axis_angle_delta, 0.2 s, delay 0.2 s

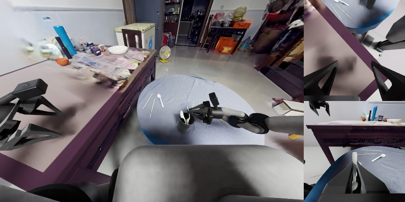R 350 -134 166, 26 94 -22, 96 -27 0, 9. L 210 360 285, 27 -42 -86, -85 -53 0, 89. Base. Camera 63 62 531, 70 0 -71, 0 -100 0

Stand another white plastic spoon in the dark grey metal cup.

right position: -0.5 -0.4 -3.0; rotation: 0.13 0.97 0.19 0.7; gripper: 2.9
left position: 0.0 0.0 0.0; rotation: 0.36 -0.31 0.88 0.1; gripper: 8.9
